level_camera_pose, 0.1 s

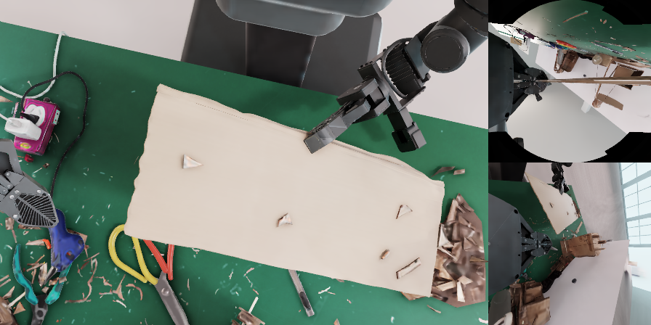R -248 655 57, 59 62 -51, -66 0 -75, 0. L 109 829 194, -73 -28 -63, 42 -91 -7, 3. Camera 983, 0 98 19, 100 0 0
R438664264559562449434500425000 L527707299427472437542409493003

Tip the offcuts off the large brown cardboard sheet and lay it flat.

L527707299427472437542409493000
